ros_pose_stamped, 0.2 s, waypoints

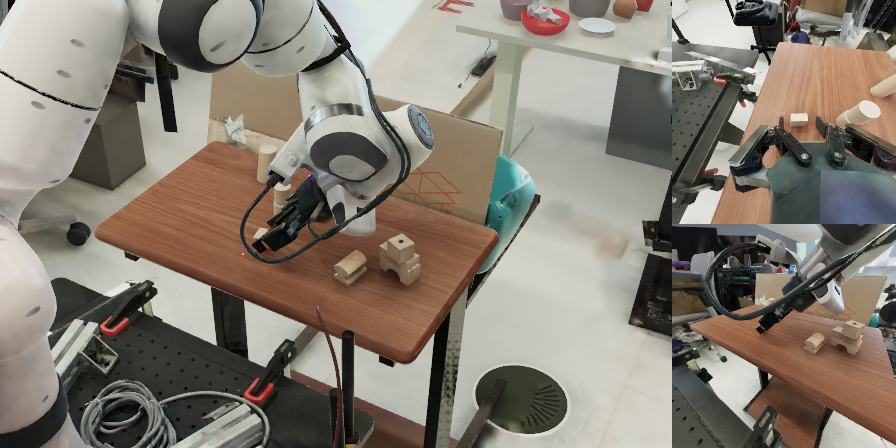R 521 36 28, -18 69 -70, 97 25 -1, 60. Camera -361 -661 876, 68 43 -59, 54 -84 0
pose: {position: {x: 0.5207, y: 0.0363, z: 0.0283}, orientation: {x: -0.568, y: -0.727, z: -0.232, w: 0.308}}
gripper: {position: 0.0604}

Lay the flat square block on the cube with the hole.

pose: {position: {x: 0.5203, y: 0.0363, z: 0.0280}, orientation: {x: -0.568, y: -0.728, z: -0.232, w: 0.306}}
gripper: {position: 0.0004}
